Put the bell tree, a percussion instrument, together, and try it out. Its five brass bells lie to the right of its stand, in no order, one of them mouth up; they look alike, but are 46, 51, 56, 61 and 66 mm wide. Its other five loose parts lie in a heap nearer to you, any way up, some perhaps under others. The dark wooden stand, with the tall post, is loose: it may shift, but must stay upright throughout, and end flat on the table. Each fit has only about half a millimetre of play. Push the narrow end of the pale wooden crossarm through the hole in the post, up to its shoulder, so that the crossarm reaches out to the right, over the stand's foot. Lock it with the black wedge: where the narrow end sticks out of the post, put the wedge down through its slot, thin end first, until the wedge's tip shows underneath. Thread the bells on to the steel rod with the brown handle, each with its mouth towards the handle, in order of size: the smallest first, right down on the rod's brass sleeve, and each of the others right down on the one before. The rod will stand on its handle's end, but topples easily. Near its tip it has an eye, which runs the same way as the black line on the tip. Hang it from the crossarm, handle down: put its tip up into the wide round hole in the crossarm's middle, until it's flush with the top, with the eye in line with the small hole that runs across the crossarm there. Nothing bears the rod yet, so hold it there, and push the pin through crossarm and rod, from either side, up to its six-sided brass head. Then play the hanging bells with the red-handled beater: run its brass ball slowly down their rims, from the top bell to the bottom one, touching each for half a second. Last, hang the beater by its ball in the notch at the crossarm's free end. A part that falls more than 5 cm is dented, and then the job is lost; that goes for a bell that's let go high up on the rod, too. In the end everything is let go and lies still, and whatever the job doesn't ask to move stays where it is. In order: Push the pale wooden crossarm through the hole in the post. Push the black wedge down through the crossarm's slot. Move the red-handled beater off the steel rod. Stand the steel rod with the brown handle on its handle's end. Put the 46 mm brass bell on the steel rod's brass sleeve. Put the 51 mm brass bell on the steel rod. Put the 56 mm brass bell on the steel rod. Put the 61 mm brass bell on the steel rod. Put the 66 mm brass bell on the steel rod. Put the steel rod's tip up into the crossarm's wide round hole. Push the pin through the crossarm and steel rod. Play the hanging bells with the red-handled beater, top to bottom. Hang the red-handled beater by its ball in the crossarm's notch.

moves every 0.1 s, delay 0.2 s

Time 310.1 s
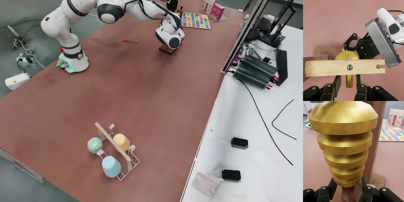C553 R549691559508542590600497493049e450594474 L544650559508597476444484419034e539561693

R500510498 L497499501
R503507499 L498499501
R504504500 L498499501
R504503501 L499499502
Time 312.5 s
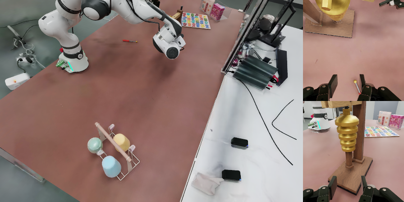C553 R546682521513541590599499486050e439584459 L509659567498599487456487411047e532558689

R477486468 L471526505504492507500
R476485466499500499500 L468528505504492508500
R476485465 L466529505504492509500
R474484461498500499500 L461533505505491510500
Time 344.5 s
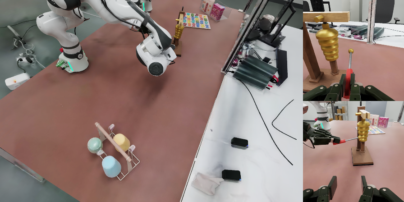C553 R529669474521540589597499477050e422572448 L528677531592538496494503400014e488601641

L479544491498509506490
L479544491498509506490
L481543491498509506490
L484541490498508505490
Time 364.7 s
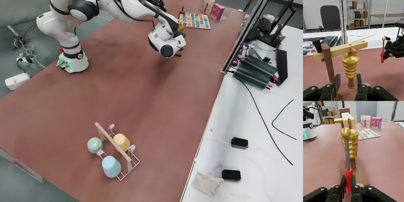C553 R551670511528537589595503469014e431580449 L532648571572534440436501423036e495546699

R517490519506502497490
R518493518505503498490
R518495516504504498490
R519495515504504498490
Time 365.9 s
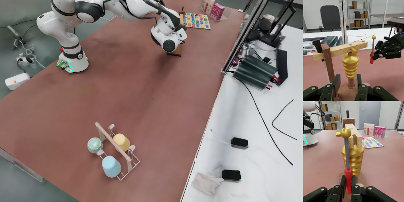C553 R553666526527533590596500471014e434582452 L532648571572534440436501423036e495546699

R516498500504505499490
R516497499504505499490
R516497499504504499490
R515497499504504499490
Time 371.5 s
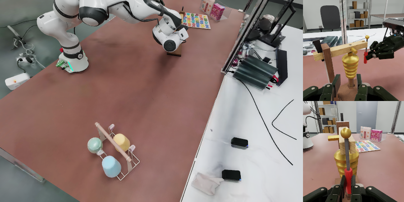C553 R558666531530530591595500468014e437586452 L532648571572534440436501423036e495546699

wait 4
R501500500
hold
R501500501
hold
R500501502
R500501502
R501501502
R501501502
R501501502
R501501502
R501501503
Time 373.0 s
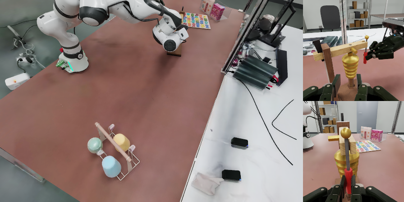C553 R558666532530530591595500468014e437586452 L532648571572534440436501423036e495546699

R501501503
R501501504
R501501505
R501501505
R501501505
R501501505
R501501505
R501501505
R501501505
R501501505
R500501504
R499501503
hold
R499500498
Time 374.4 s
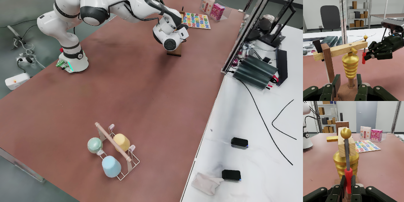C553 R559666533530530590595500468014e438586453 L532648571572534440436501423036e495546699

R499500497
R499500497
R499500497
R499500497
R499500497
R499500497
R499500498
R499500500499500500490
R499500502
R499500503
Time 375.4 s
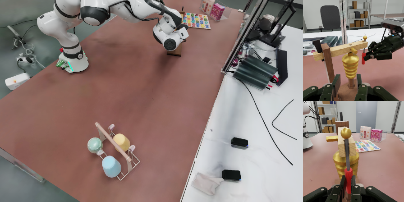C553 R559666533531530590595501468014e438586453 L532648571572534440436501423036e495546699

R499500504
R499501504
R500502505
R500502506
R500503506
R500504506
R500505506
R500505506
R500506505
R500506505
R500506505
R500506505
R500506505
R500505505
R500504504
R500502502
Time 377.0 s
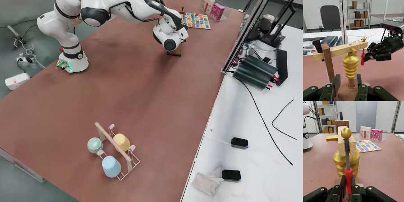C553 R559668534531530590595501468014e438587453 L532648571572534440436501423036e495546699

hold
R500501498
R500500497
R500500497
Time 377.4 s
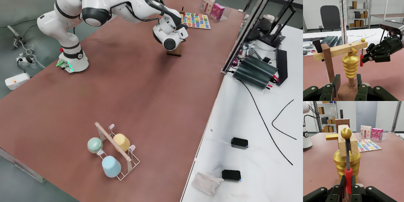C553 R559668536531531590595501468014e439587454 L532648571572534440436501423036e495546699

R500500498
R500500498
R500500498
R500500498
R500500498
R500500498
R500500498
R500500498500500500520
R499500498500500500520
R499500498500500500520
R499500499500500500512
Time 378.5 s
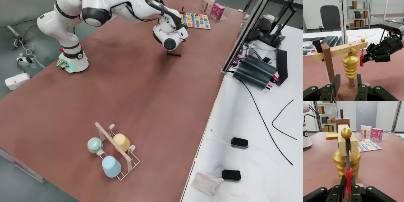C553 R559668535531531590595500468022e439587454 L532648571572534440436501423036e495546699

R499498501
R499497502
R499497502
R499497502
R499497502
R499497502
R499498501
R498498497
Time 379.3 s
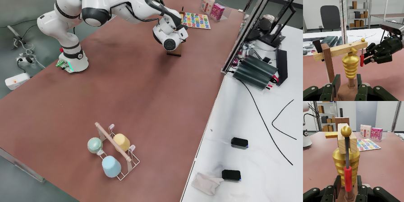C553 R559669535531531590595500468034e439587454 L532648571572534440436501423036e495546699

R497499494
R495500486
R492500479
R488499468
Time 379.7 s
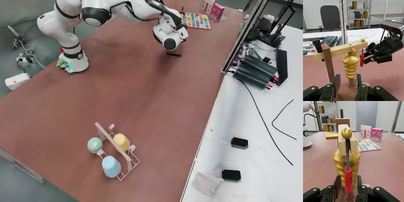C553 R559668535531531590595499468034e438586453 L532648571572534440436501423036e495546699

R483499459
R480498455
R480497458
R481497464
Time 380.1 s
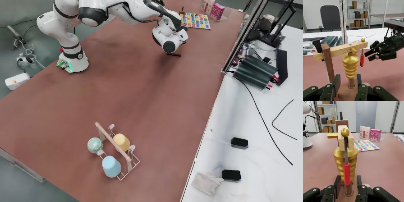C553 R557667525531530590595500467034e436585450 L532648571572534440436501423036e495546699

R483498472
R486500479
R489501487
R490502489
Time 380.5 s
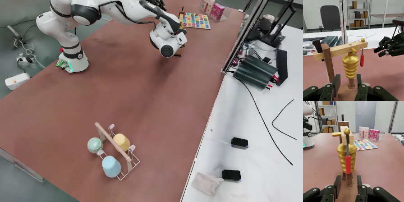C553 R554665516531530590594500467034e431582447 L532648571572534440436501423036e495546699

R491502489
R491502488
R491501486
R490501486
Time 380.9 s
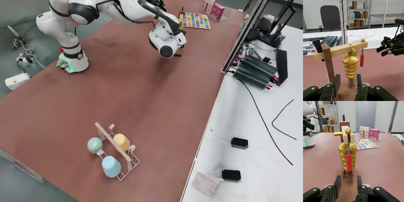C553 R553664513531530590595500467034e430581446 L532648571572534440436501423036e495546699

R490501486
R491501489
R492502492
R493502495
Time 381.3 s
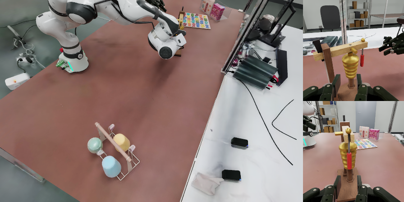C553 R551664510531530590595500467034e429581445 L532648571572534440436501423036e495546699

R494503496
R495502497
R497501497
R498500498
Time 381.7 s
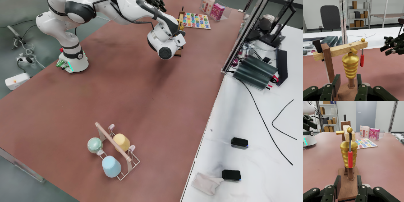C553 R550664509531531590595500468034e428580445 L532648571572534440436501423036e495546699

hold
hold
hold
hold
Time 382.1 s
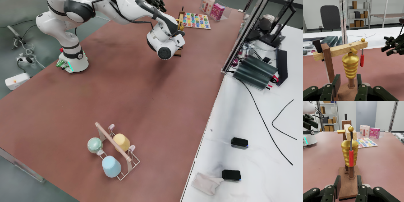C553 R550664509531531590595500468034e428580445 L532648571572534440436501423036e495546699

hold
hold
hold
hold
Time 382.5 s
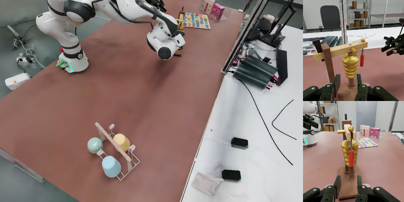C553 R550664509531531590595500468034e428579445 L532648571572534440436501423036e495546699

hold
hold
hold
hold
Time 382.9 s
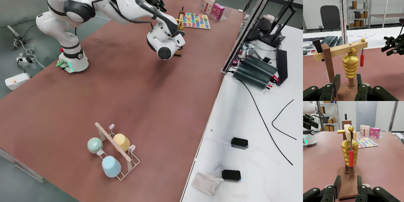C553 R550664509531531590595500468034e428579445 L532648571572534440436501423036e495546699

hold
hold
hold
hold
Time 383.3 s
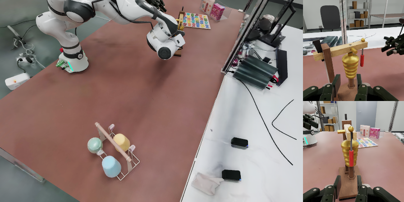C553 R550664509531531590595500468034e428579445 L532648571572534440436501423036e495546699

done
